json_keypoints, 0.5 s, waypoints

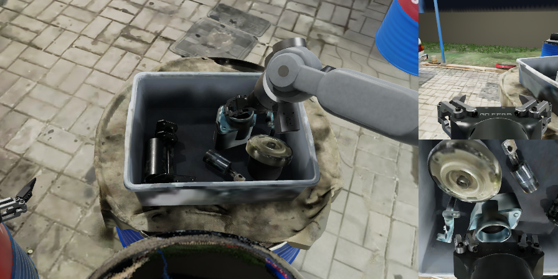R 621 -128 87, 42 21 -88, -22 97 12, 69. L 424 338 148, 92 -27 -28, -27 -96 1, 102. Camera -1 4 848, 58 -6 -81, -3 -100 5
{"right": {"points": [570.0, -153.2, 192.9, 630.3, -171.5, 81.5, 610.9, -85.2, 92.5]}, "left": {"points": [313.0, 369.9, 181.7, 407.1, 279.3, 149.1, 440.5, 396.4, 147.6]}}

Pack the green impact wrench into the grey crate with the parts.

{"right": {"points": [572.3, -153.6, 209.5, 629.9, -151.1, 101.6, 619.7, -105.4, 107.6]}}
